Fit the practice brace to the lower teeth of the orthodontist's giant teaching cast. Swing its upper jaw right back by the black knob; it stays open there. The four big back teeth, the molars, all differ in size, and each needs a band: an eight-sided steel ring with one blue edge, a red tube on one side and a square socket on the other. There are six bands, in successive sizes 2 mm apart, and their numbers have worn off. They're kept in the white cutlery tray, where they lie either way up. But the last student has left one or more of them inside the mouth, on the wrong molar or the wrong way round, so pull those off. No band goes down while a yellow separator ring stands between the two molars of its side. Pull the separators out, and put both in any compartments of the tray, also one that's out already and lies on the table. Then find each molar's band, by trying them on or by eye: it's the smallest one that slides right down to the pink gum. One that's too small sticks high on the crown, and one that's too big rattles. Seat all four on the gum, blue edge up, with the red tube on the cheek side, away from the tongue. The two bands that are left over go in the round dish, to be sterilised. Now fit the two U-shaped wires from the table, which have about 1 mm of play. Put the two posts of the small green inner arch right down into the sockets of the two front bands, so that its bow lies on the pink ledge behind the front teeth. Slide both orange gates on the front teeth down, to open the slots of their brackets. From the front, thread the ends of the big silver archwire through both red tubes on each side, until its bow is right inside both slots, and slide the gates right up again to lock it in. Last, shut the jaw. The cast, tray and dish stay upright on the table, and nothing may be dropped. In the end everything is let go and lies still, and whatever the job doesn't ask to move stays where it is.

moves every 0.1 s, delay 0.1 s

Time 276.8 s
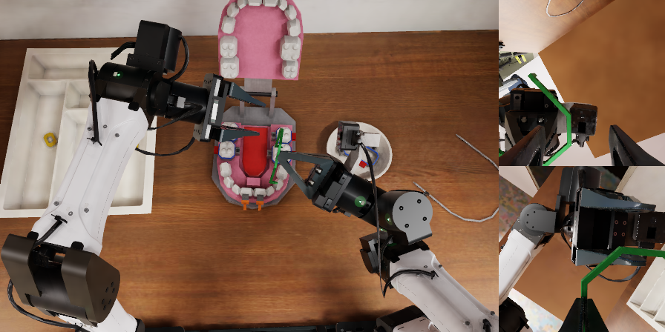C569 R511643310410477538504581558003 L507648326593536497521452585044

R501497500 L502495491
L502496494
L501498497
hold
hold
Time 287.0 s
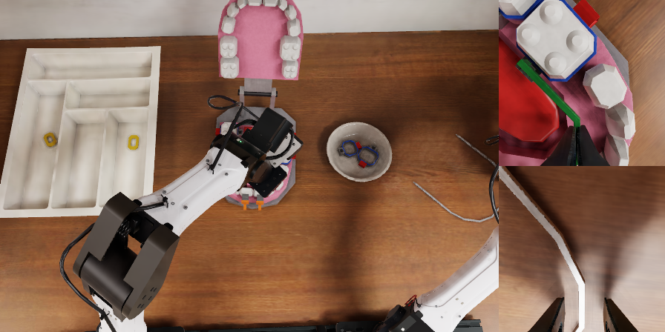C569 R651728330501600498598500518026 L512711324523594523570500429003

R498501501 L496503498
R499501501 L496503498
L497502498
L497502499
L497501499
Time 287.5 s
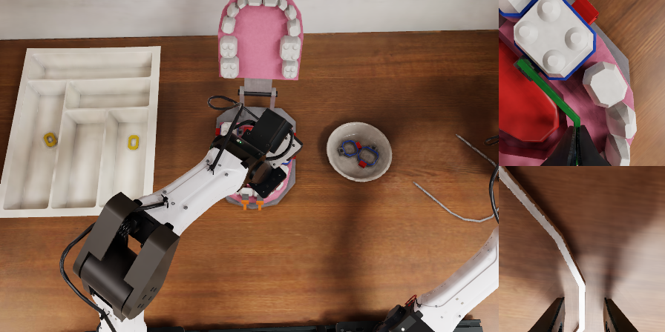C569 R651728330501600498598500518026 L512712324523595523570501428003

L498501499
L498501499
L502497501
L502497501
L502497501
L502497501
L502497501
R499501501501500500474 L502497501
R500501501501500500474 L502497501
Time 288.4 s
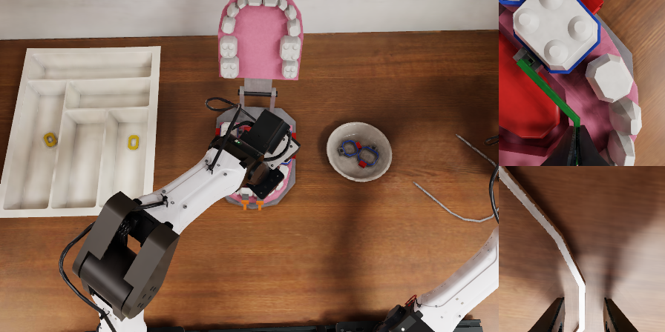C569 R651728330500600498598500518007 L511713323522595522570500429003

R500501500500500500493 L502497502
L502497502
L502497502
L502497502
R503495502502500499497 L503501501
R505489504503500498497 L503505500
R507476506504500497497 L502505500
R509462509505500496497 L502505500
R508442509505500496497 L501505499500501500519
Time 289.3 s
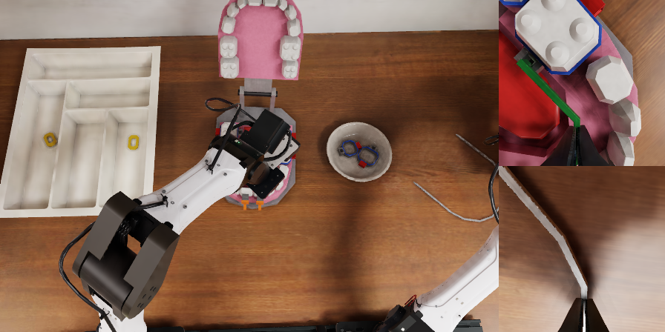C569 R651726331501600498598499518003 L511713323523595522571499430003

R505429506504500497497 L501506499500501500519
R504425504504500497497 L502505499500501500513
R504427504505500496497 L501506499
R504443504505500496497 L500506498
R502461503504500497497 L500506497
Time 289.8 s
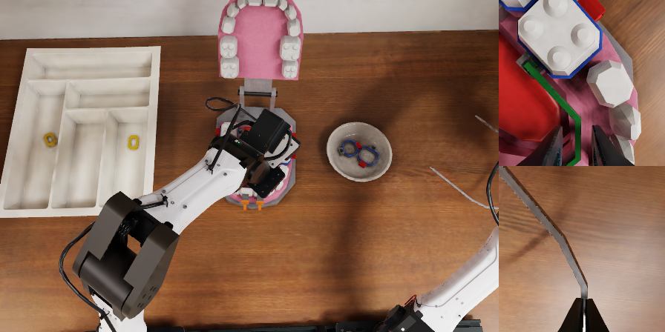C569 R652701332503600500598497519003 L512712324523594523571500430021

R501480501 L499506497
R500490499 L500505498
R500491499 L500503498
R499489499
R499489499
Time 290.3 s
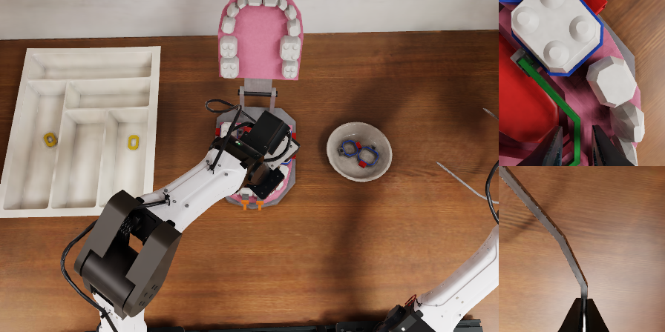C569 R653699333503600501598497519003 L511714323522595522571499430021

R499488499
R499489500
R500490501
R500492501
R500493501
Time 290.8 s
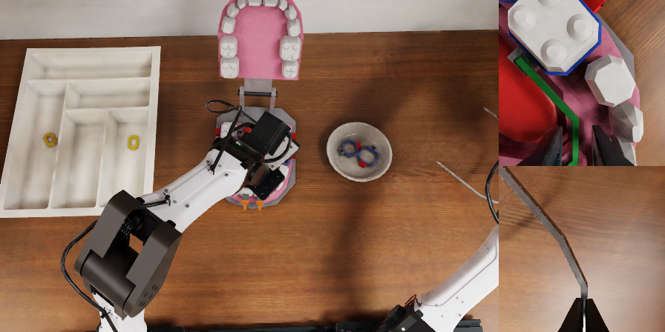C569 R652698333503600501598496519003 L511714323523595522571499430021

R499495500
R499496500
R499496500
R499496500
R499496500
R499497500
R500497500
R499497499
R500497500
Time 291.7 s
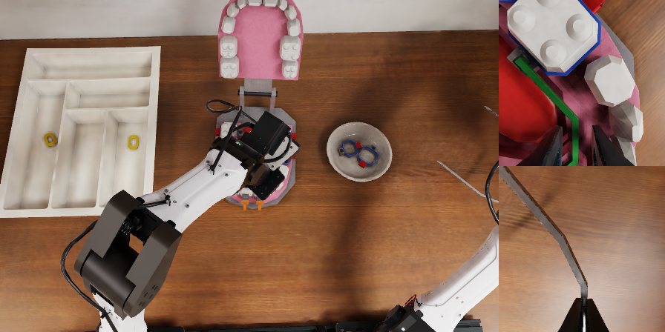C569 R652697333503600501598496519003 L511714323523595522571499429021

R499498499
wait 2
L501493504502500499500
L502486507503500498500
L504471509504500497500
L506455512506499496500
L504437505506494497500
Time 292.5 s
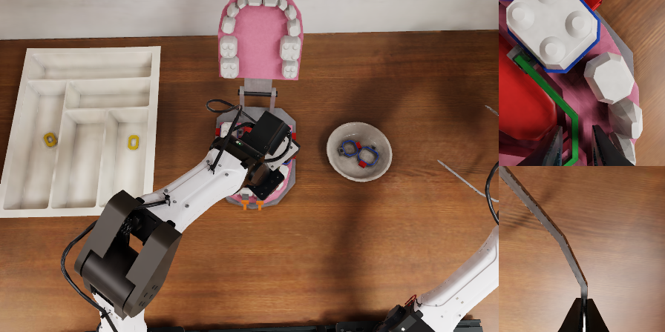C569 R652697333504600502598496519003 L511711322521596520571499429021

L501424498506489497500
L496438478508472497540
L490460462511456497540
L481486446512446495538
L474503444514440492521
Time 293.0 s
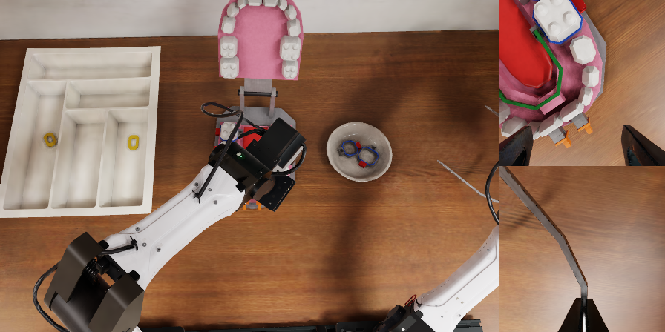C569 R652697333503600502598496519003 L511696308514594532586504450072

L475518466514449491509
L480527487513459490500
L484533505509472494500
L487536510505482497500
L492531517503489499500
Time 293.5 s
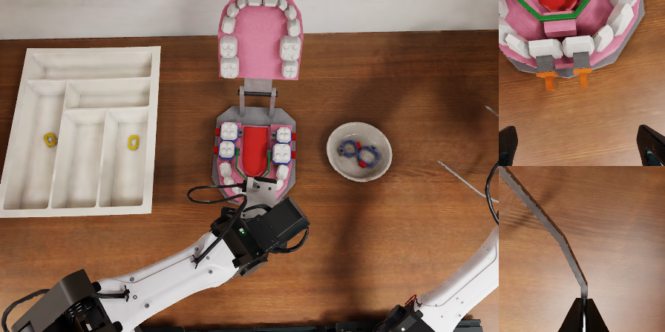C569 R652697332503600502598496519003 L507708299507587549599498490081

L491529520501493502500
L491520522501495502500
L492515520501497502500
L493509513500498503500
L494505507499499503500
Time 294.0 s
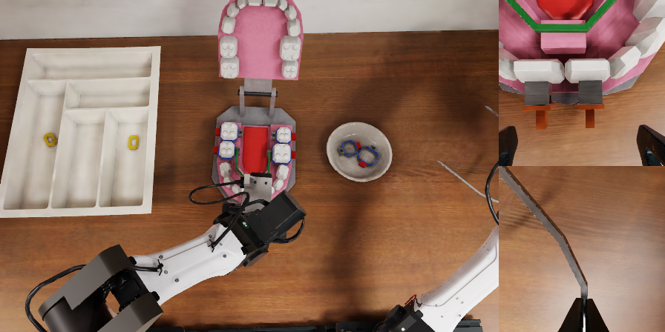C569 R652697332503600502598496519003 L506716306504587550600498494081

L495502505
L496500505
L496500505
L497500504
L498499504
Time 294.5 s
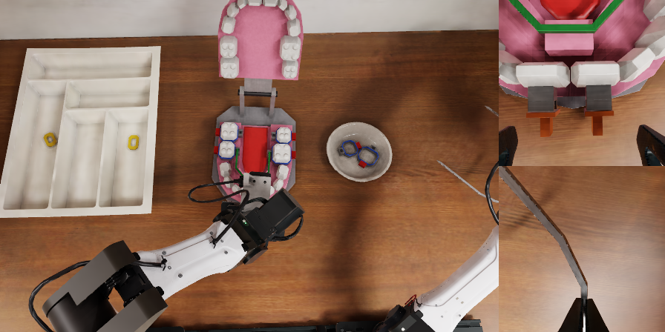C569 R652697332503600502598496519003 L505717306503587549600500495081

L500498503
L501497503
L502496503
L502497503
L501498502
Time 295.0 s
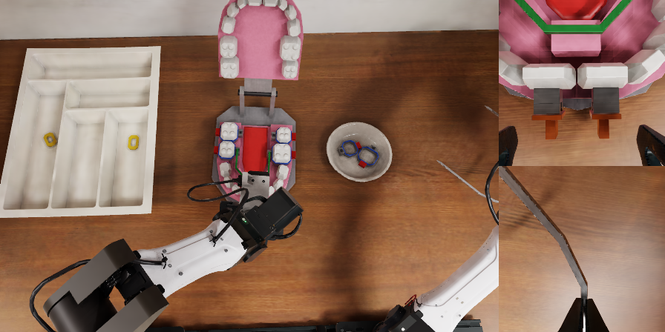C569 R652697332503600502598496519003 L505717307502587549600500495081

hold
hold
hold
L500499500501500500460
L500499500501500500460
L500499501501500500472
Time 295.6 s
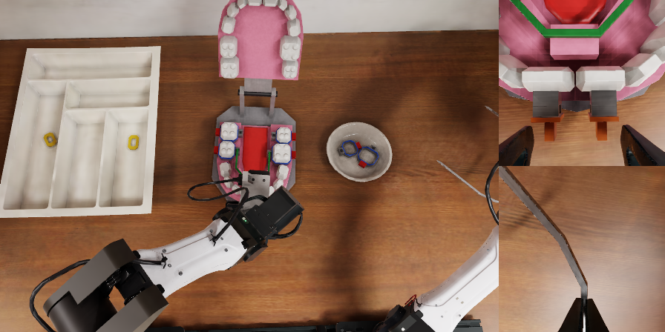C569 R652697332503600502598496519003 L505717307502587549600500495042

L500500500501500500490
L501500500500500499494
L501500500500500500494
L501500500500500500494
L500504501501500500504
L500508501
L499513501
L499515501501499501500
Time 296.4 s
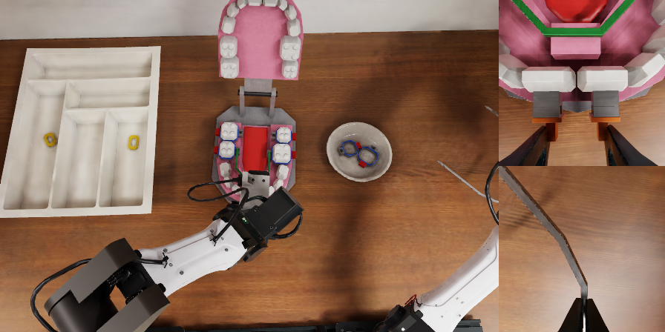C569 R652697332503600502598496519003 L505719307502587549600500495038

L499510501
L499506501
L499504502
L498504502
L498504502
L499504501
L499504501
L499504502
L498504502
L499504502
L499504501
L499504501
L499504502
L498504502501499501540
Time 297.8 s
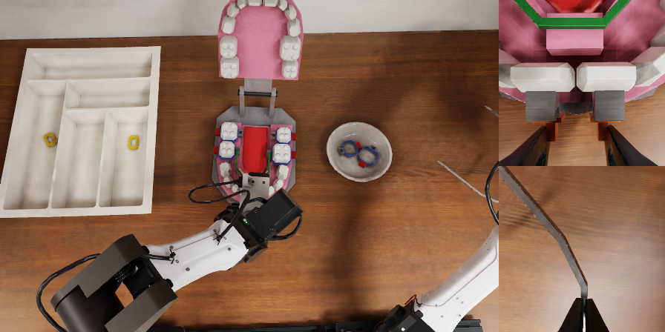C569 R652697332503600502598496519003 L505720307502587549600501495038

L499504502501499501540
L497504498499500502524
L497503498499500501505
L498502498
L498502498
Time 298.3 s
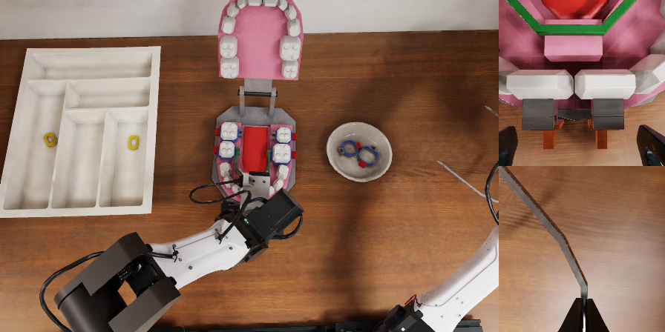C569 R652697332503600502598496519003 L505721308501586551600501496081

L498502498
L499502498
R494500497499503501497 L501496499500500499500
R488500494497506503497 L504490500501500498500
R471497488495514504497 L507475502503500496500
R457494484494521505497 L510460505504500494500
R438491480493527504497 L511439508504500494500
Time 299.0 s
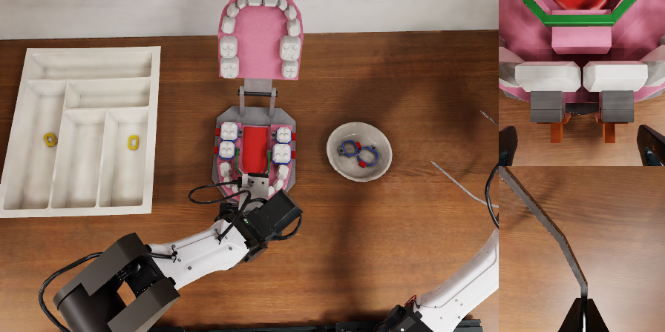C569 R643697327496600494599504509003 L503719306499587549600503496081

R431490480494532501497 L512426509504501494500
R427492477494534500497 L507432515497515500500
R427495476494536498497 L501444521490528506500
R427498476495534496497 L498461524485541508511
R427500476496533495497 L500474524482550507511
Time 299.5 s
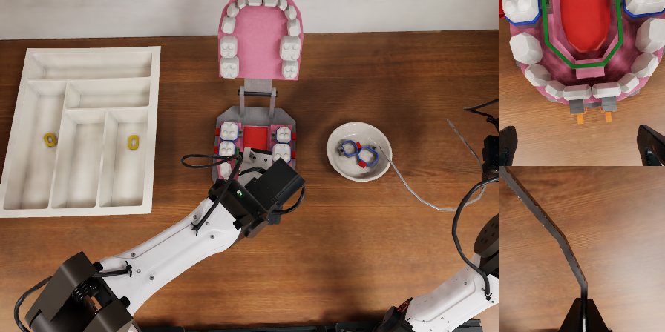C569 R612693315492599487597504475003 L500697312499592540597510479087

R428501475499530494498 L502486520480556504505
R429502475501529493497 L504489519480559499500
R429504475502525494497 L505486520484561491500
R429506476503522495497 L506484522486562484500
R429509476504519496497 L505483522491561478500
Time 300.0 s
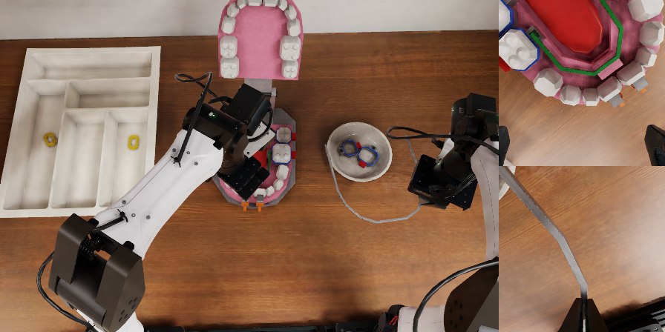C569 R579693303497600491588498453003 L493694320510599507565499424092

R428511476505516497498 L506483523494560472500
R428512476504514498497 L507482521499556468500
R429513476503513499497 L509482521503552465500
R429514476501513500497 L511483515506541469500
R429515476500513500497 L513485512508531473500
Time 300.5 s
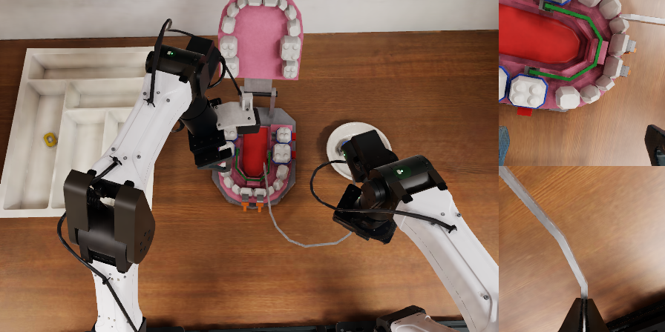C569 R546696291498600498587501451003 L488691329535592483507479402092

R431518477499515499497 L514486506506519480500
R433523478498516498497 L513488503504511486500
R453533489498516497497 L512490502502506490500
R469538500500515498497 L510491501501503492500
R487539510500512497497 L509492502501502493500
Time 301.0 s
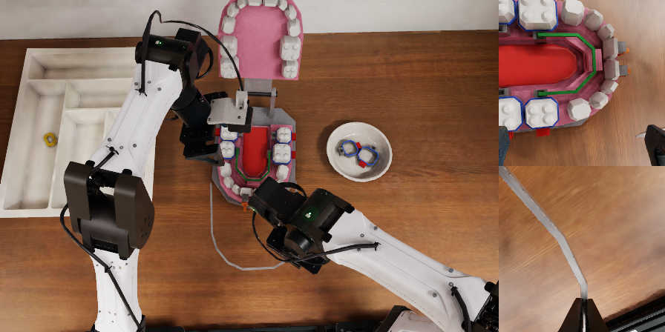C569 R521705284494600500582504443003 L489689330543588481489484402092

R500541511498507495497 L509492501501501493500
R504529517498504495497 L508493501500500495500
R506519522498503495497 L505495500500500496500
R504511524499501496497 L503497501
R500507526
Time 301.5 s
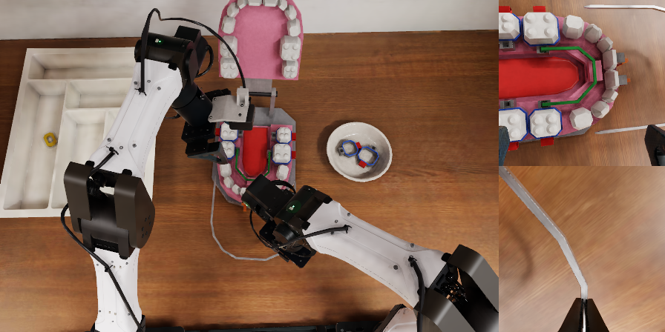C569 R522714288498600497578499438003 L492687331548586481487485402092

R497503521
R497504515
R497504510
R498505510
R498505510
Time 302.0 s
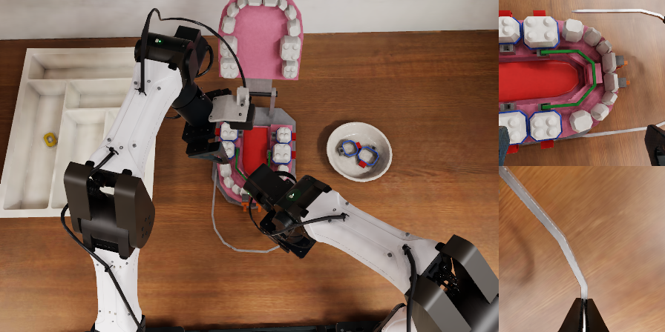C569 R522714291498600497579500439003 L492687331548586481487485402092

R498505509
R498503508
R499501506
R500500504
R501501502
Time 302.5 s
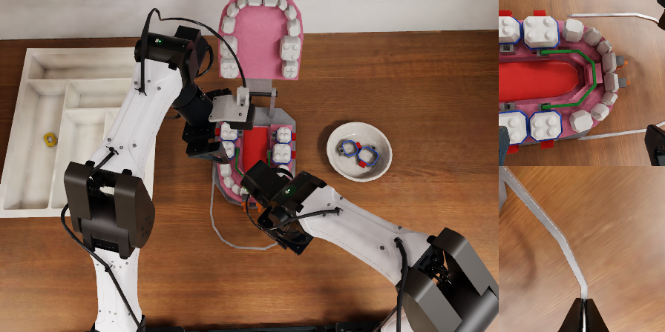C569 R521715293499600497579499439003 L492687331548586481487485402092

hold
hold
hold
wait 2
R500501505501500501497
R500501510
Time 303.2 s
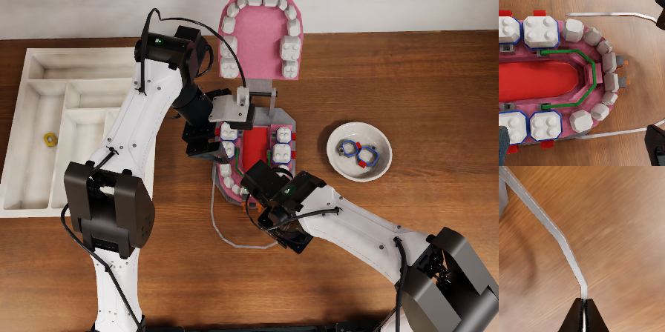C569 R521715294499600498579500439003 L492687331548586481487485402092

R501501513
R501500514
R500500509
R500500503
hold
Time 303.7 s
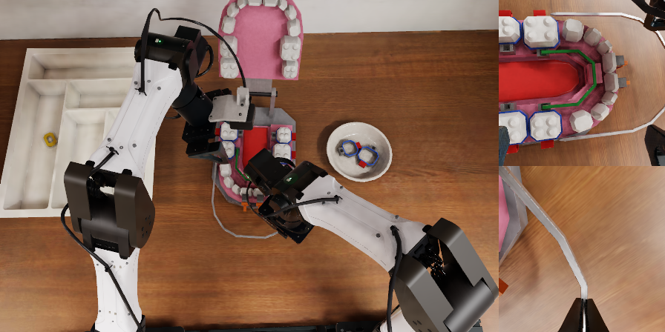C569 R521716298498600499579501438003 L492687331548586481487485402092

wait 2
R500500502
R500500506
R501500505
R501500503
hold
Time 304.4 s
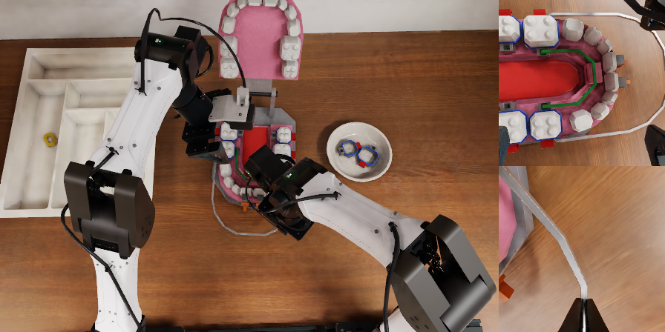C569 R521716300498600499579501439003 L492687331548586481487485402092

hold
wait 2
R500499502
R501499505
R501500507
R501500507
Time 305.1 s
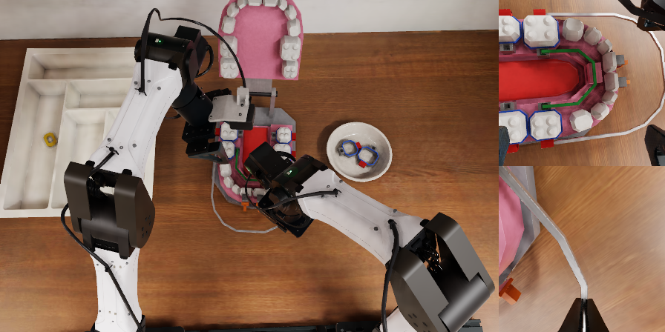C569 R521715302498600499579501438003 L492687331548586481487485402092

R500500504
hold
hold
hold
R500499503 L496501500500500498500
R501499508 L492502500499500495500
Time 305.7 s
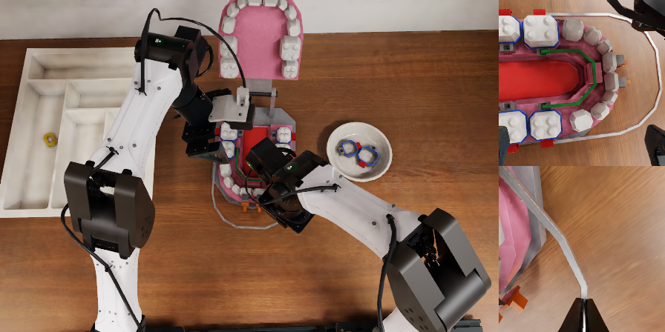C569 R521715304498600499579501438003 L492687331548586481488485402092

R501500512 L489502499499500492500
R501500513 L489503497498500490500
R501500512 L495502495499501492500
R502500511 L501498494500502494500
R501500506 L503497494500502495500
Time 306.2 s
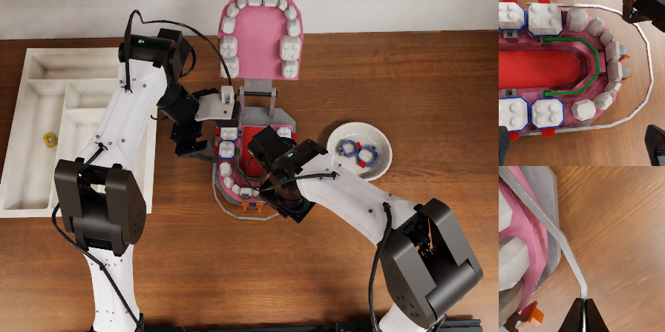C569 R521715309498600500579501438003 L487689332553583481489485402092

L503496494500502496500
L503496494499501496500
L503497494499501497500
L502496495
L501496496
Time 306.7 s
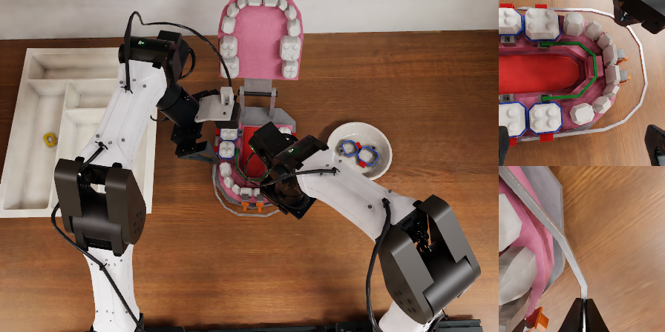C569 R522715310498600500579501439003 L488689331555581480487484402092

L501495498
L500494499
L500494500
L500496500
hold
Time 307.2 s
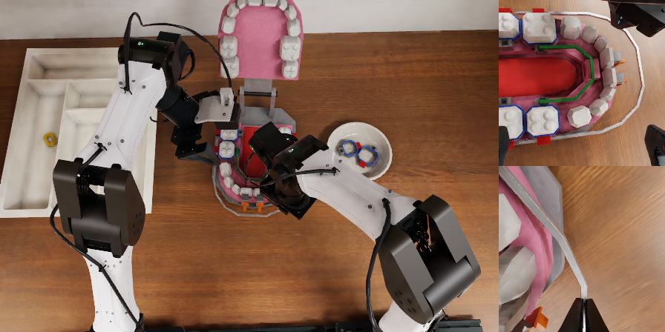C569 R522715310498600499579501439003 L488688331556581480487485402092

hold
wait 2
R500500504
R501500508
R501500512
R502500513
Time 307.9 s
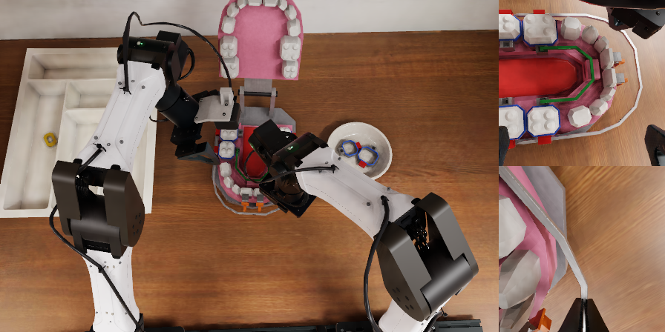C569 R522715312498600499579501438003 L488688330556581480487485402092

R501500513
R501500512
R501500508
R501500504
hold
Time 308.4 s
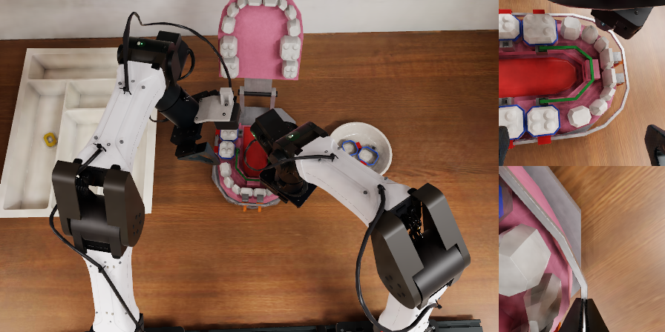C569 R522715316498600499579501438003 L488688330556581480487485402092

hold
hold
R501500504
R501500506499500501497
R501500508
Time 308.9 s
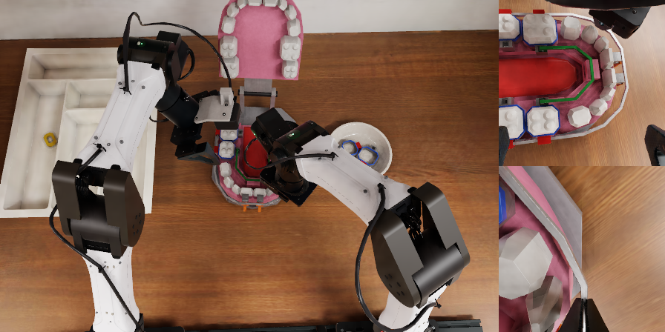C569 R522715317498600499579501439003 L488688330556581480487485402092

R500500508
R500500505
R500500502
R500501502
R500501502
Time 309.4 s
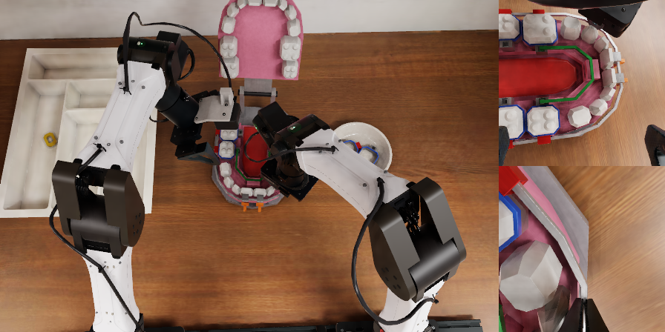C569 R522715319497600498579501439003 L488688330556581480487485402092

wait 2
R500501501500501500514
R501501501500501500507
hold
R497499501
R498499500
R498499500
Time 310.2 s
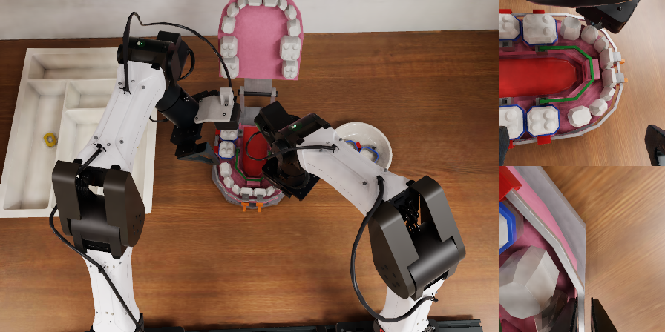C569 R523716319497600497579500438010 L488688330556581480487485402092

R498499499
R498492499
R499485499
R500472497
R502462494
R514448487506495503500 L501501497499496504490
R525437481511490505500 L503502493497493508490
R543444485523476503500 L506503484494481518495
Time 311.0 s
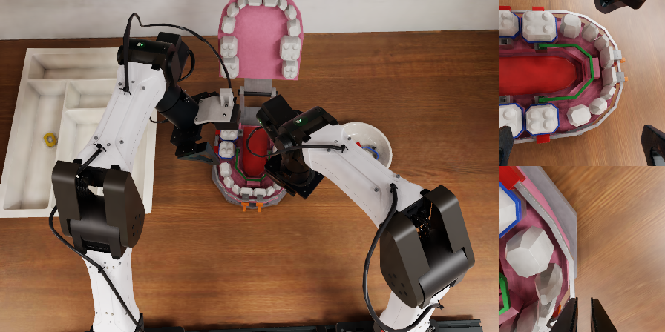C569 R526699316493600504582508443010 L488690329553583481492483402082

R558463490531466499500 L512504475493471526500
R568481496536460488500 L515505467494459530500
R570488496537459479500 L512507466497449532500
R567491496535462469500 L508510466501441528500
R565492496534467463500 L506512468506436525500
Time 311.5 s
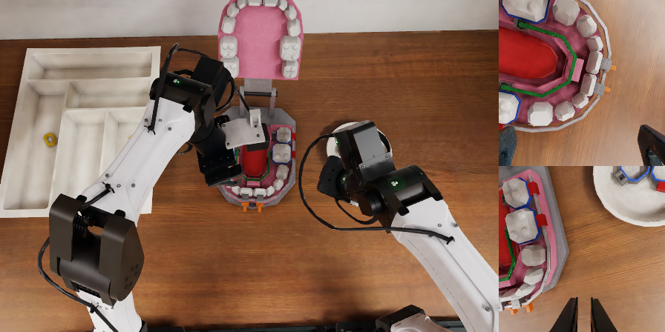C569 R547688318489587549596522484010 L496692317530595497534486407082

R551496496524475465500 L504512469510433517500
R539501493515482469500 L504510472516432511500
R522505495506488479500 L504511474520432502500
R513507494501493486500 L504512476524433495500
R507506495500496492500 L501524483522441490500
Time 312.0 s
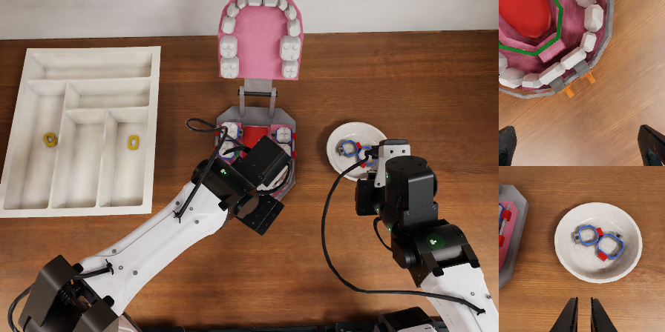C569 R560684318499573568600494508010 L504698301511595530588505452082

R506506495500499495500 L499534491521448487500
R505506495499500496500 L493541503514463492500
R505505495499500497500 L490543509508476497500
R504504496 L491539518504486501500
R503503497 L492537520501492504500
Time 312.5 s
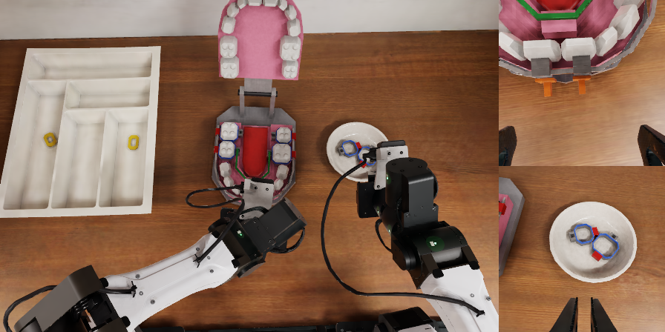C569 R560685318501573568599490510010 L507712300507587549600496492082

R502502498 L493527522501495505500
R501502498 L493521521501497505500
R501502499 L495513514501499504500
L497508509501500504500
L499505506501501504500
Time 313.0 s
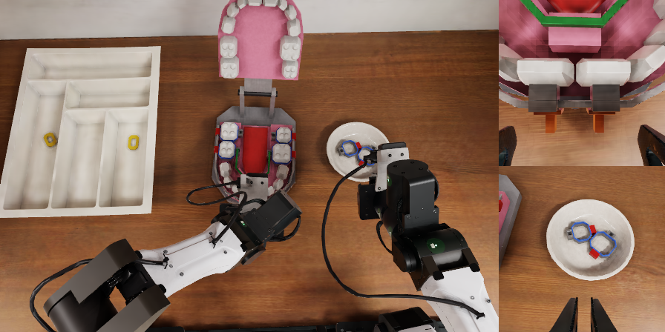C569 R561685317501573568599489509010 L505719306504587549600497496082

L499505505501501503500
L499505505501500503500
L499505505501500503500
L499503504501500503500
L500499505
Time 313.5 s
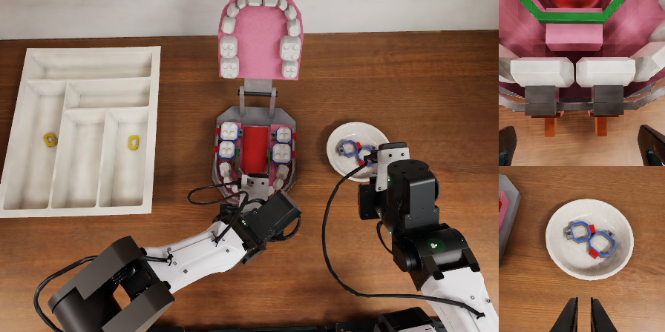C569 R561685317501573568599489509010 L504721306502587549600500495082

L501497505
L502497504
L502497503
L502498502
hold
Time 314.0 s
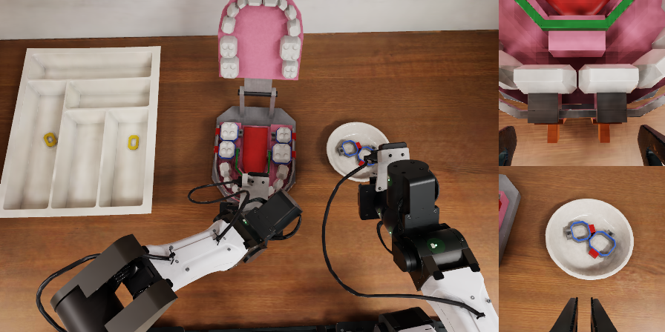C569 R561685317501573568599489509010 L504720307502587550600501496082

hold
hold
hold
L500500500500500500460
L500500500500500500460
L500500500500500500472
